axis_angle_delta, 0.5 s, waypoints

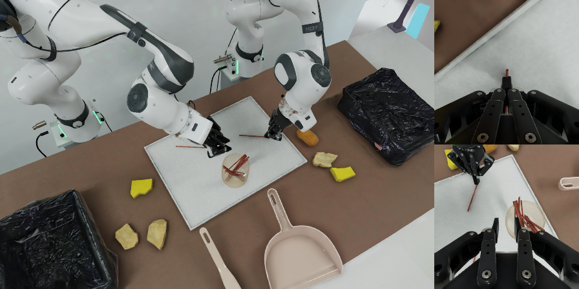R 492 12 167, 18 61 -77, 95 -32 -3, 27. L 451 216 23, -16 -24 -96, 84 -54 -1, 2. Camera 906 -237 961, -46 24 -85, 46 89 0

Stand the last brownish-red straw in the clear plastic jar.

right position: -6.8 -4.4 -1.0; rotation: -0.85 0.38 -0.36 14.6; gripper: 2.7
left position: 2.2 -2.3 13.0; rotation: 0.20 -0.64 -0.74 31.0; gripper: 0.0
